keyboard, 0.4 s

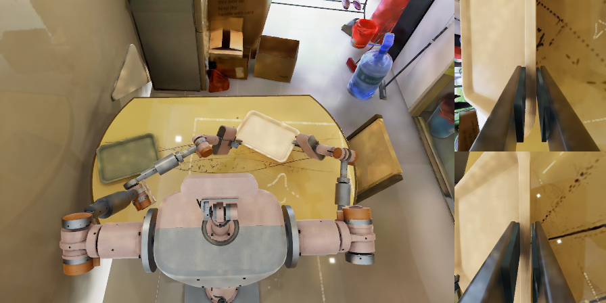R 369 1183 777, -40 68 62, 62 70 -36, 8. L 81 1183 782, 66 65 39, -35 72 -60, 8. Camera 1250, 1 85 52, 100 -2 0

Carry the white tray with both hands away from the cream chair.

R> a18 r3 s15 e2 x8 L> a19 r3 s6 e1 x8
